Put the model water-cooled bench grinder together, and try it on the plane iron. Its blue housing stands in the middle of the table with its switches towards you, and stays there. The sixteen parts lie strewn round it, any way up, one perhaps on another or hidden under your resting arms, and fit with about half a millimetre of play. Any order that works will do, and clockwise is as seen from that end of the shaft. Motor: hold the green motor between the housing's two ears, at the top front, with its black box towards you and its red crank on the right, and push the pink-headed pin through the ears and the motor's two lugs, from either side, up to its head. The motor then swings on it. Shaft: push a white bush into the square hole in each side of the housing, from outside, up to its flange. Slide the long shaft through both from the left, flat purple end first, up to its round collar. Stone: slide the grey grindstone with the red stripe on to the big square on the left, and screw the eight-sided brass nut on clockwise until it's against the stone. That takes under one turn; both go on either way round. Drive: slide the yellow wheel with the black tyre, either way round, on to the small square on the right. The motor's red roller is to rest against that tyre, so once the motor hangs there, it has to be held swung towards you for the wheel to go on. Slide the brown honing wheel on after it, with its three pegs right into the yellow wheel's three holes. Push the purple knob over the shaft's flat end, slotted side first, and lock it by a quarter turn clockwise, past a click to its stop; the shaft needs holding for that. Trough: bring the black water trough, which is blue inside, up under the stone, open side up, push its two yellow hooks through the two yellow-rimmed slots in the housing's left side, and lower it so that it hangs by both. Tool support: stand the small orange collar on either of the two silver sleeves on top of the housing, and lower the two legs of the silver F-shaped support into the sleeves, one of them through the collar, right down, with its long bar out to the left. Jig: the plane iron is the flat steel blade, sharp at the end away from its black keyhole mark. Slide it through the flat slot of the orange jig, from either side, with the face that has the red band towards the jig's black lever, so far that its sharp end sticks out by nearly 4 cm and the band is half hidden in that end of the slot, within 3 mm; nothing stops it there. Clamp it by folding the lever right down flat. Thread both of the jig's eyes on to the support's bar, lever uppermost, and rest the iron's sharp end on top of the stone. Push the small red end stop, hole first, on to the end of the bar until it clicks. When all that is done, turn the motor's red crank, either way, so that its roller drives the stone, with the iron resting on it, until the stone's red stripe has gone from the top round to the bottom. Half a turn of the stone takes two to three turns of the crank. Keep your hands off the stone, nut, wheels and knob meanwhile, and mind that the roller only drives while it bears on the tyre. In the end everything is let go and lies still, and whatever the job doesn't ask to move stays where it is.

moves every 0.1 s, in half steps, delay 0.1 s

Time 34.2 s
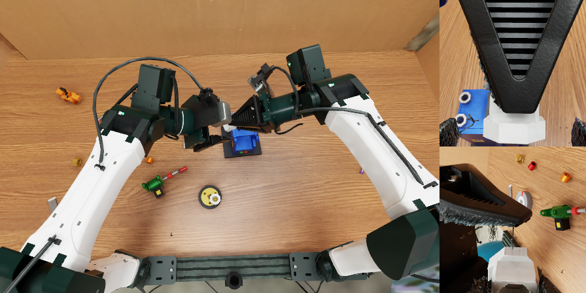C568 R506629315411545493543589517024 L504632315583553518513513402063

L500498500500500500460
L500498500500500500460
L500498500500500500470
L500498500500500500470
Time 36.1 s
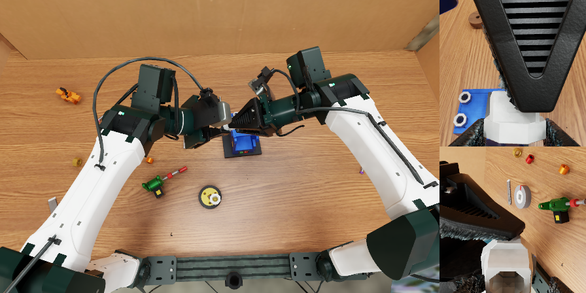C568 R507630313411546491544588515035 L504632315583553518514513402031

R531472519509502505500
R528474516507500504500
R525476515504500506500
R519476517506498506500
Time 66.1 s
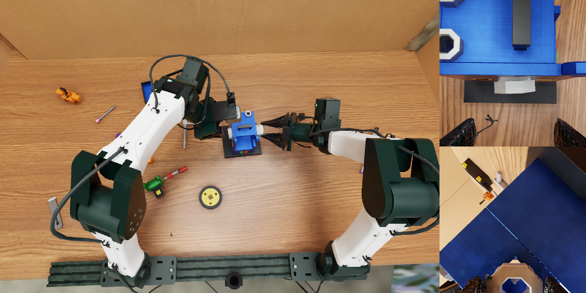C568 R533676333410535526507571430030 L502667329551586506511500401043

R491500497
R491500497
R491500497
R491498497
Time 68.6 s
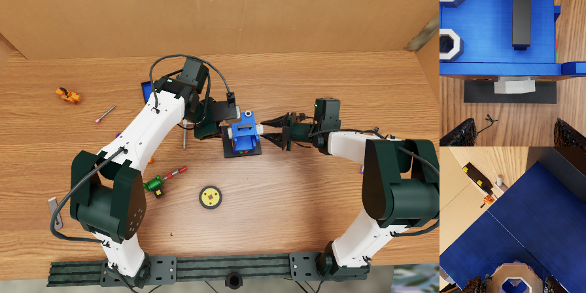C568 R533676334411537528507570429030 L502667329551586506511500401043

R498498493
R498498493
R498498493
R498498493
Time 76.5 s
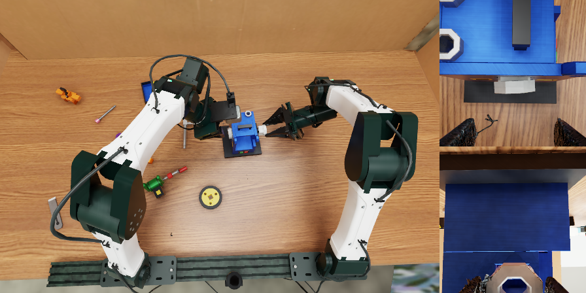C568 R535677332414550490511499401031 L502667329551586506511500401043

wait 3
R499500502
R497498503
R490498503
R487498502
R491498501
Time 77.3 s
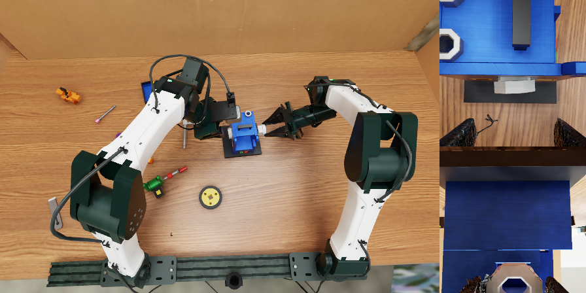C568 R534677333414550490511500401031 L502667329551586506511500401043

R496498499
hold
hold
hold
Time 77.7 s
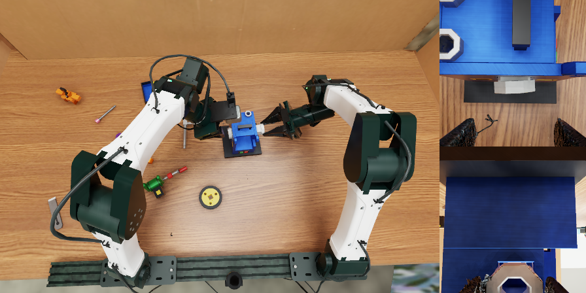C568 R534676333414550490511500401031 L502667329551586506511500401043

R499502497
R496502499
R494500498
R492498499499500504490
R490498499
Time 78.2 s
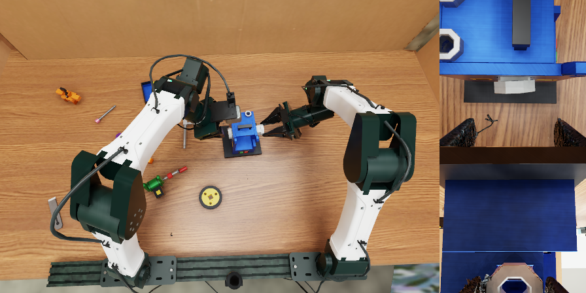C568 R533677333414550491511500401031 L502667329551586506511500401043

R490498499
R488498498
R488496498
R490496499
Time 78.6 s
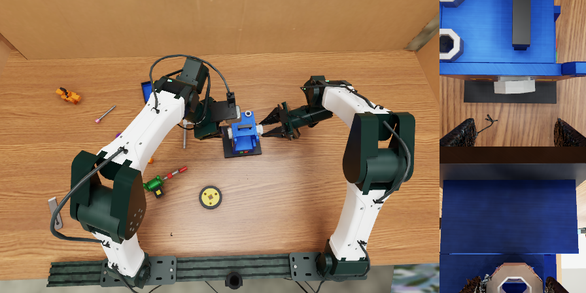C568 R533677333414551491511500401031 L502667329551586506511500401043

R490496499
R490496499
R490494499
R490494499
R490496499
R490496499
R490496499
R490496499
R491496497
R492496499
R492496499
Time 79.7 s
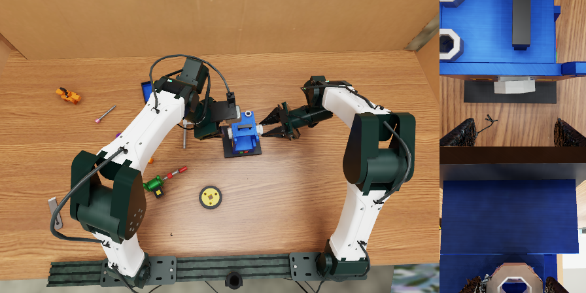C568 R533677333414551491510499401031 L502667329551586506511500401043

R492496499
R492494497
R492492497
R494492498
R498490499501502504490
R497490501
R496488499
R496488499
R498486499
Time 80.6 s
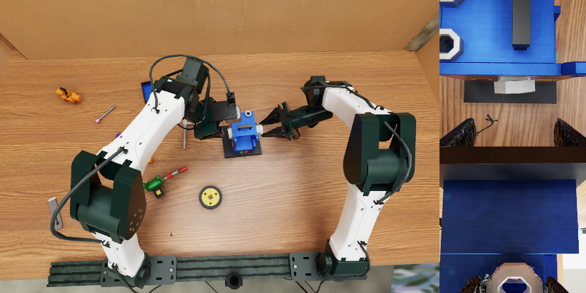C568 R533677333414551491510500400031 L502667329551586506511500401043

R498486499
R498486499
R498486499
R498486499
R498486499
R497486501
R497488501
R500490500
R506492502
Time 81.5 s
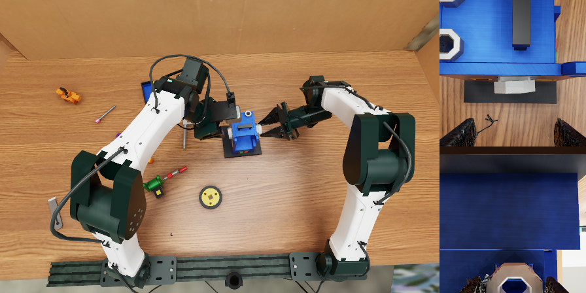C568 R531677332414550491510500401031 L502667329551586506511500401043

R506492502
R506492502
R506492502
R506494502
R506494502
R506494502
R504494501
R502494501
R502494501
R502494501
R502494501
R502494501
R502494501
R502494501
R502494501
R502494501
R494496500
R488500498500498500490
R482500496
R480500497
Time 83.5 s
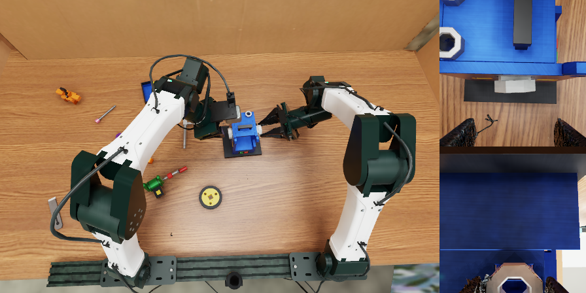C568 R532677332414550491510500401031 L502667329551586506511500401043

R481500500
R477500499
R475500500
R475500500
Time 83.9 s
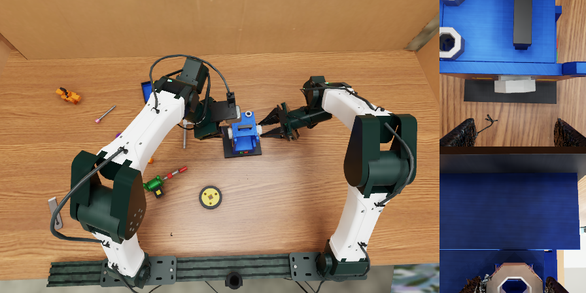C568 R532677332414550492509500400031 L502667329551586506511500401043

R475500500
R479500499
R483500500
R482500502
R482500502
R482500502
R482500502
R482500502
R482500502
R484500503
R484500503
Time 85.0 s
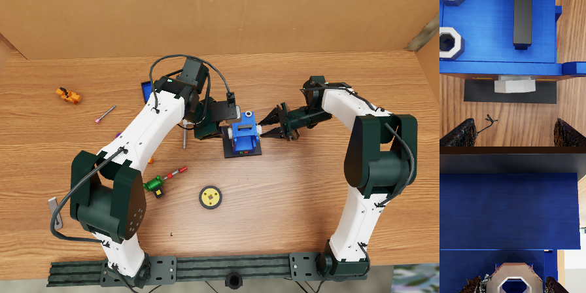C568 R531677332414551492509500400031 L502667329551586506511500401043

R489500502
R490500503
R493500502
R493500502
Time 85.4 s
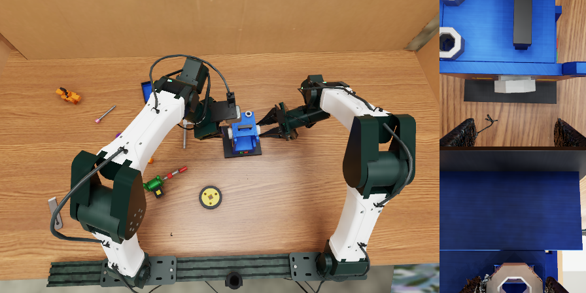C568 R530677332415552491510500401031 L502667329551586506511500401043

R495500502
R495500502
hold
hold
hold
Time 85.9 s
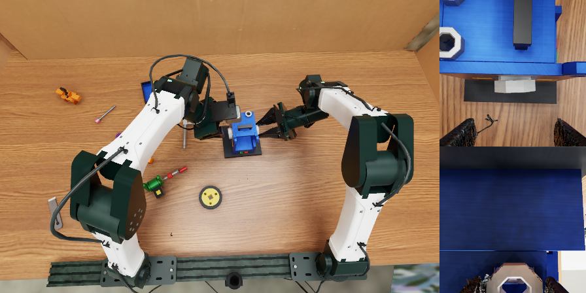C568 R529677332415551490511500401031 L502667329551586506511500401043

R501500503499502504514
R501498503501502504514
R501498503501502503511
R507518498501500492500
R508522494498500489500
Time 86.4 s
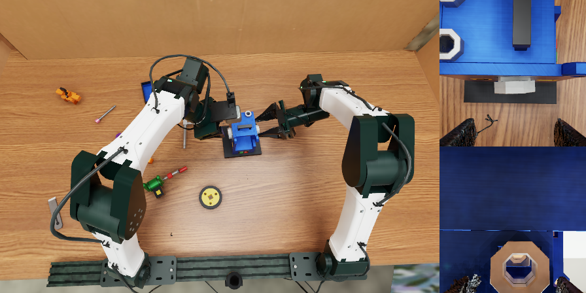C568 R528674333411545492510501400043 L502667329551586506511500401043

R508522494498500489500
R519516494498498487500
R527510495499498485500
R543500498501498485500
R558498503501498485500
R570498507505498485500
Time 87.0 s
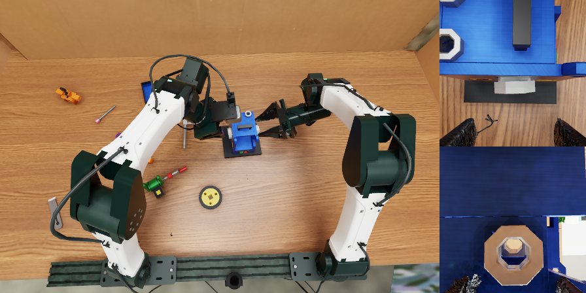C568 R529670332411544490511498401043 L502667329551586506511500401043

R583506512506498481500
R572526506505498480500
R557544501503498478500
R542556493497496478500
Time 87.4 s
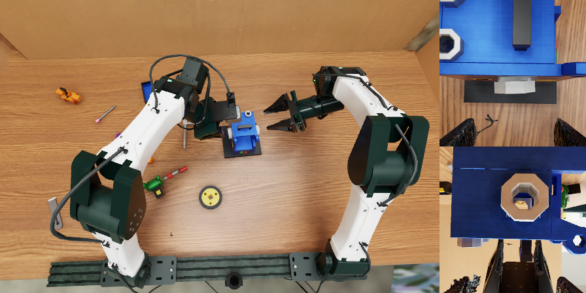C568 R534663334410542492510502401043 L502667329551586506511500401043

R541556491493498478500
R541558491493498478500
R541556491493498478500
R537552490493498478500
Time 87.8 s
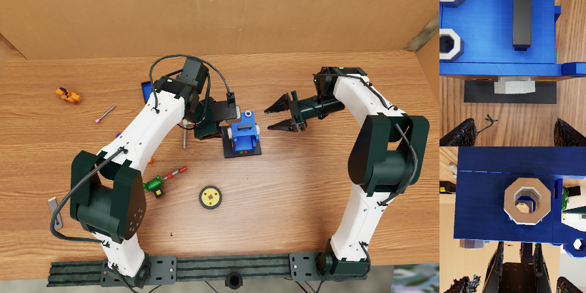C568 R535664334410543492510504401043 L502667329551586506511500401043

R529542489495496479500
R519530488496496482500
R512524489496496486500
R509518492498498489500
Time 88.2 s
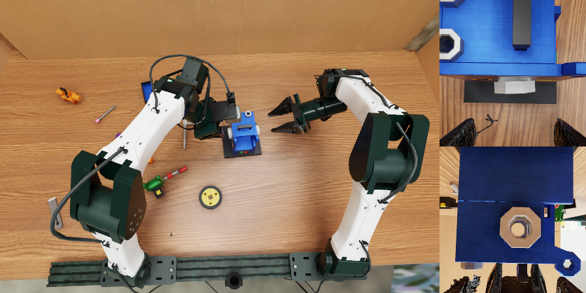C568 R538668334412547492511502401043 L502667329551586506511500401043

R506512494496498492500
R504508495
R501504498
hold
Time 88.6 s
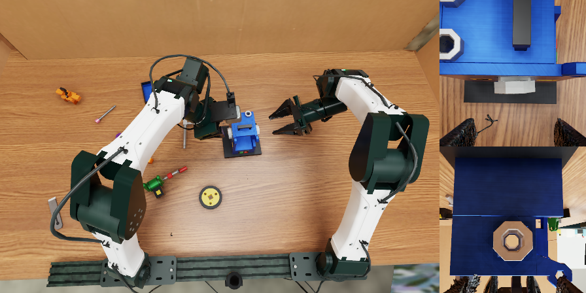C568 R539670333415551490512500401043 L502667329551586506511500401043

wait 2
R506498502504500499500
R511498504507500498500
R528498505516496491500
R542498508526492486500
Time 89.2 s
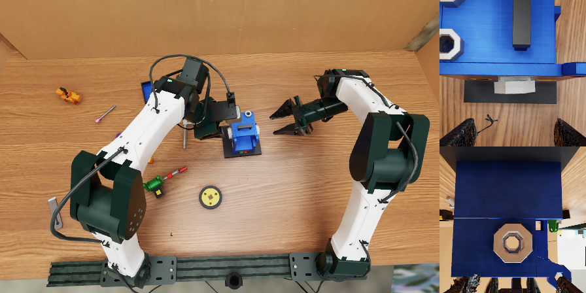C568 R540670333415552490512500401043 L502667329551586506511500401043

R560496510535486478500
R572490512543482473500
R580484513549478468500
R583478516552476465500
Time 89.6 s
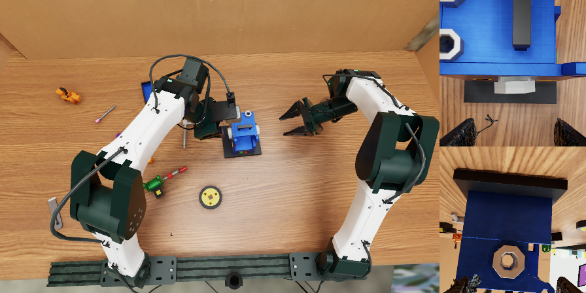C568 R550674333421560492517509402043 L502667329551586506511500401043

R587476517553472463500
R590478520553472461500
R593486519552470461500
R595492518550470460500
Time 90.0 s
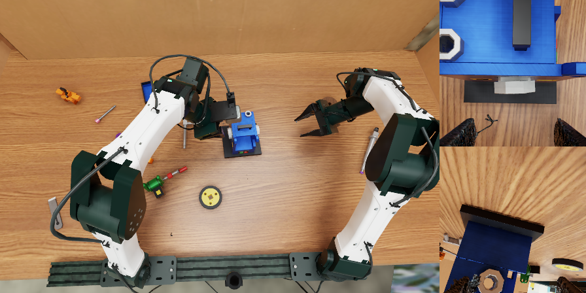C568 R563676334431573496529522407043 L502667329551586506511500401043

R571486516541474467500
R570486511537474466500
R575488509536474464500
R565486508530478468500
